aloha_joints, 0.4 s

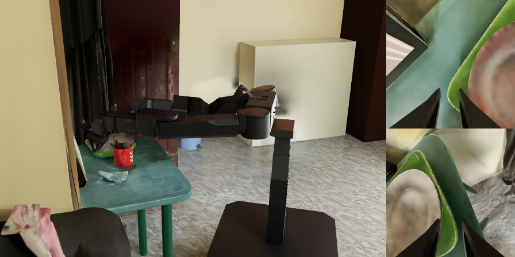R joints -77 -4 34 -23 -62 -5 61, 841 -2 51, 43 54 -73, 21 -84 -50, 31. L joints 89 -17 -85 20 89 -6 -71, 831 256 60, 33 -12 -94, -17 -98 7, 25. Torso joints 218. Base. Camera -67 1862 813, 24 -91 -34, -97 -26 0
[1.545, -0.290, -1.483, 0.353, 1.557, -0.113, -1.235, 0.25, -1.340, -0.063, 0.595, -0.398, -1.088, -0.082, 1.068, 0.31, 0.218, 0.000, 0.000, 0.000]

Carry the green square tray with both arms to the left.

[1.523, -0.290, -1.484, 0.383, 1.557, -0.077, -1.208, 0.21, -1.328, -0.072, 0.597, -0.388, -1.086, -0.068, 1.049, 0.18, 0.218, 0.000, 0.000, 0.000]
